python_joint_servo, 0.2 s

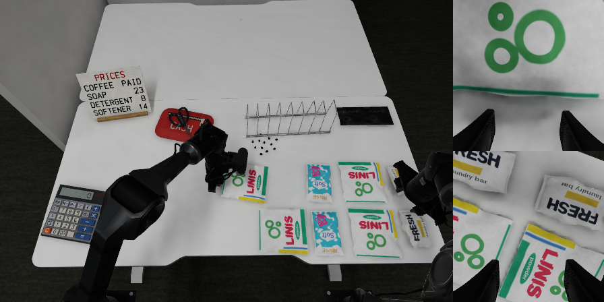R joints -26 89 -57 -11 54 51, 258 -471 143, 7 -21 -98, -94 -33 0, 51. L joints -34 136 -106 -3 64 65, 378 34 30, -2 -3 -100, -99 15 1, 52. Camera 14 -7 861, 48 2 -88, 0 -100 -2
right.servo_j([-0.445, 1.557, -0.998, -0.200, 0.948, 0.890])
right.gripper.move(0.051)
left.servo_j([-0.597, 2.368, -1.845, -0.047, 1.125, 1.138])
left.gripper.move(0.052)

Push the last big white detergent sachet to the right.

right.gripper.move(0.052)
left.servo_j([-0.597, 2.386, -1.817, -0.036, 1.071, 1.139])
